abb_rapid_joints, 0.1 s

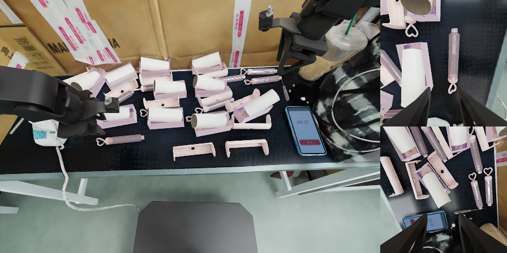R joints -96 45 107 -94 -82 30 65, 558 -195 193, 7 13 -99, 98 -17 5, 42. L joints 71 -69 -98 118 51 -24 -53, 430 265 96, 20 -16 -97, -98 -13 -18, 38. Torso joints 77. Base. Camera 217 24 484, 48 1 -88, 2 -100 0
T_ROB_R: MoveAbsJ [-95.7,45.3,107.2,-94.2,-81.6,30.4,64.9], vmax, fine, tool0;
T_ROB_R: g_MoveTo 42.1;
T_ROB_L: MoveAbsJ [70.9,-68.7,-97.7,117.7,50.6,-23.7,-53.5], vmax, fine, tool0;
T_ROB_L: g_MoveTo 38.0;
Set_torso [76.9];
Set_base [0.0,0.0,0.0];

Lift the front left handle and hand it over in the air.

T_ROB_R: g_MoveTo 42.8;
T_ROB_L: MoveAbsJ [68.3,-67.9,-98.8,117.2,47.2,-21.6,-51.3], vmax, fine, tool0;
T_ROB_L: g_MoveTo 39.0;
